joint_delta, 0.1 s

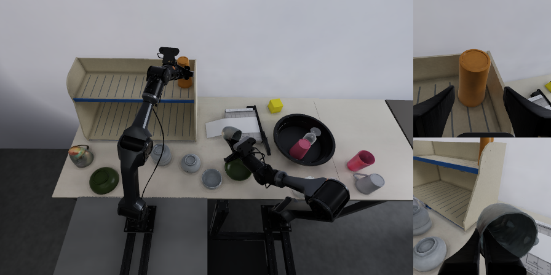R joints 42 75 -20 9 -36 -8, 289 -91 209, 79 56 -26, 59 -81 5, 3. L joints -14 117 -129 -3 49 -2, 564 129 370, 79 -25 -55, -26 -96 7, 67. Camera -181 33 1017, 52 -2 -86, -1 -100 2

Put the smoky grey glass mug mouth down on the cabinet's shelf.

R500500500500500500497 L493468561423547455528
